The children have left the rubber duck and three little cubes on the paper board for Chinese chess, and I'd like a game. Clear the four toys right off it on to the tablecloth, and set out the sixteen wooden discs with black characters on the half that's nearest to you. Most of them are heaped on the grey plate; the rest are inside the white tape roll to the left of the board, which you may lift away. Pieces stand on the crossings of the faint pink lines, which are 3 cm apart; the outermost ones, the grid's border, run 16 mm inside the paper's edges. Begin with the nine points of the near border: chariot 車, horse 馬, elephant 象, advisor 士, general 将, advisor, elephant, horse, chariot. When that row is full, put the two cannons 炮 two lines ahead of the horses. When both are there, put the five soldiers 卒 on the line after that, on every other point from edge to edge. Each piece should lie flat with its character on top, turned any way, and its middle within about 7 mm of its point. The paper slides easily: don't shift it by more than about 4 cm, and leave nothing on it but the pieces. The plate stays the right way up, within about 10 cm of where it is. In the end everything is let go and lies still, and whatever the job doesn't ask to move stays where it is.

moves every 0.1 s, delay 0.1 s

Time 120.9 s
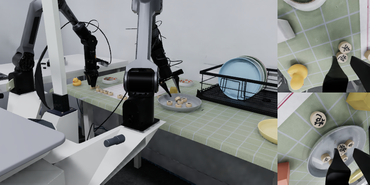C517 R534581510538591486592464514038 L434587564502600500552499415033

R502503501
R502503500
R502502500
R502501500
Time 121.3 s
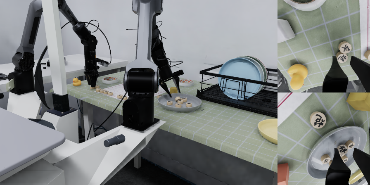C517 R534582510538592486592464514038 L434587564502600500552499415033

R502500500
R502500500
R502500500
R502500500
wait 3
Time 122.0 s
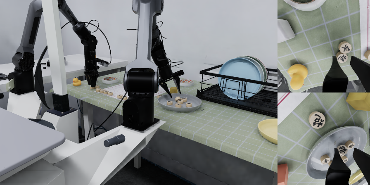C517 R535582510538592486592464514038 L434587564502600500552499415033

hold
R503506499
R506512499
R506512498
R504509498
R502504499
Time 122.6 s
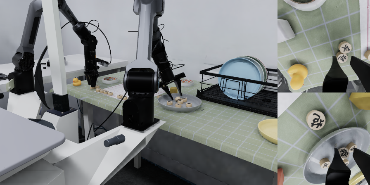C517 R536585510538592486592464515038 L434587564502600500552499415033

hold
R500501500501501500478
R500501500501501500478
R500501499500501500489
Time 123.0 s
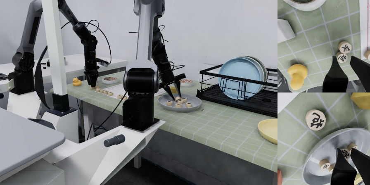C517 R537586510538592487592464515025 L434587564502600500552499415033

R500500499500500500494
R500500499500500500494
R500501500500500500494
R500489501501500499504
R500476503
R486474506504494504500
R471475510506488508500
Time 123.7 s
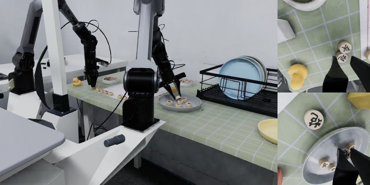C517 R537585510538592487592464514023 L434587564502600500552499415033

R472483510505489508500
R465488512506487510500
R460489515507486511500
R465489514507488509500
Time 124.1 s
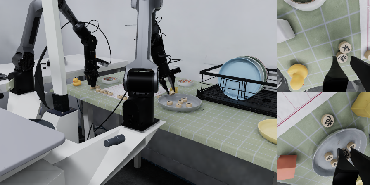C517 R528579512530595495593472523023 L434587564502600500552499415033

R463489515507488509500
R459490515507488510500
R458490515507488510500
R455491516507487510500
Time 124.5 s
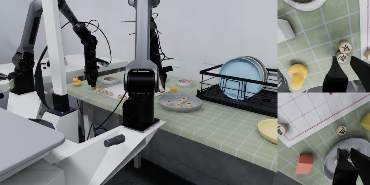C517 R517577515520598504593480532023 L434587564502600500552499415033

R454491517508487510500
R452491517508487510500
R451492518508488510500
R451493519508488510500
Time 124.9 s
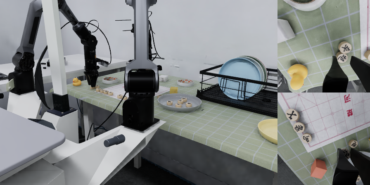C517 R504576518509599512589487543023 L434587564502600500552499415033

R452493521508488510500
R465493517507491507500
R464493517507490508500
R459495518507488509500
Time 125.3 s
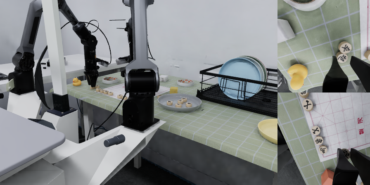C517 R491575522498598518585493552023 L434587564502600500552499415033

R458495518508488509500
R454496519509487511500
R452496519509486512500
R461496517508487510500
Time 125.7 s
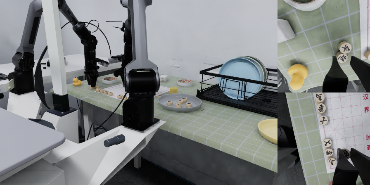C517 R480575525485596523579498561023 L434587564502600500552499415033

R464497516508488509500
R467497515508488509500
R469497514508489508500
R475496512507491507500
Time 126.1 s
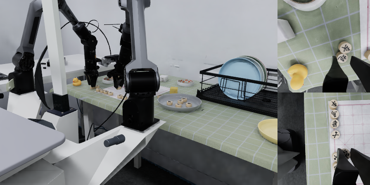C517 R469577528472593525571502570023 L434587564502600500552499415033

R485499508505495504500
R492502505503497502500
R496503502
R497505499
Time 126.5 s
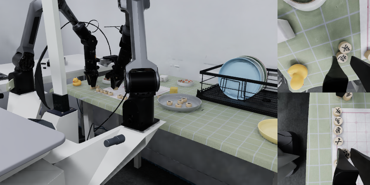C517 R466578529467590527568503573023 L434587564502600500552499415033

R497504498
R497505499
R497505500
R497504500501500501500
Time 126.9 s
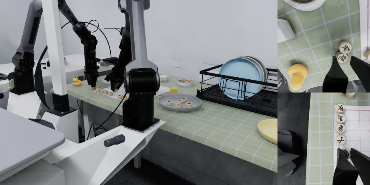C517 R466580528467590527567503574023 L434587564502600500552499415033

R497502501
R497499502
R497498503
R497498502
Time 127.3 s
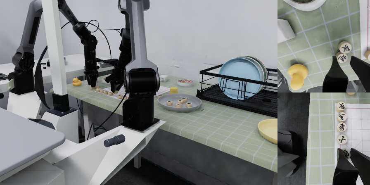C517 R466581527466590527568503574023 L434587564502600500552499415033

R497498502
R498498502
R498498502
R498499501
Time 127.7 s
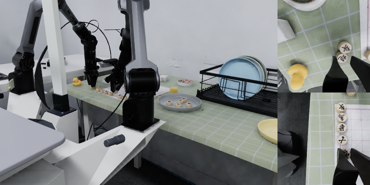C517 R466581527466590527567503574023 L434587564502600500552499415033

R499499501
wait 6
R499502502
R499505502
R499507502500500499500
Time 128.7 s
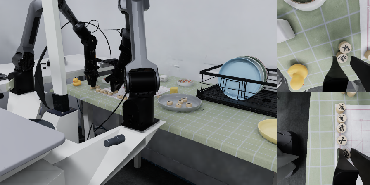C517 R466581528466590528567503574023 L434587564502600500552499415033

R499509502
R499508502499500499500
R499505501
R499502501
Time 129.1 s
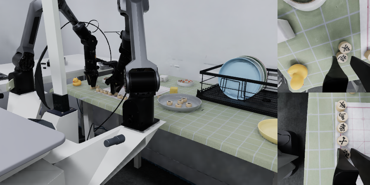C517 R466584528467590527568503574023 L434587564502600500552499415033

hold
hold
hold
hold
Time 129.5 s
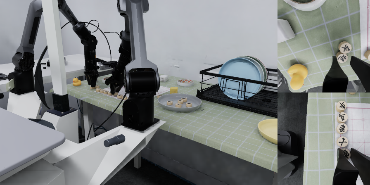C517 R466584529467590527567502574023 L434587564502600500552499415033

R500501499500500500516
R500500499500500500516
R500501499500499500509
hold
